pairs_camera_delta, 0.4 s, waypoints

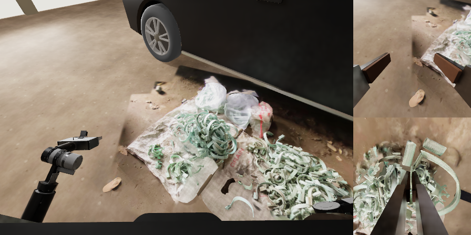R 888 375 672, 25 70 67, -30 71 -64, 2. L -463 115 848, 0 -7 100, 100 -2 0, 74. Base. Camera 1038, -1 -67 -74

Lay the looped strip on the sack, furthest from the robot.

R: position x=-12 y=-45 z=+52 rotation rx=+0.8 ry=-7.2 rz=-10.3 grip=-2 | L: position x=+0 y=+0 z=+0 rotation rx=-0.1 ry=+0.0 rz=+0.0 | base forward=+0 left=+0 turn_left=-0.1
